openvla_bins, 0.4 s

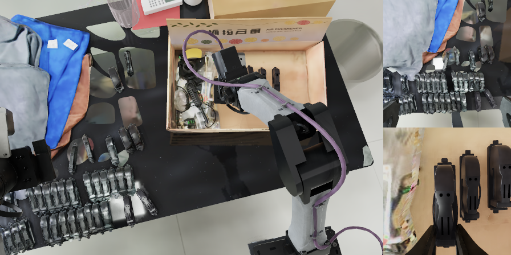R 109 -102 1020, 2 -10 99, 100 -1 -2, 17. L -303 53 651, -9 -21 97, 98 -21 5, 90. Camera 1005, 0 -27 -96

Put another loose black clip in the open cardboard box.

127 128 128 127 128 128 37 128 128 128 128 128 128 255
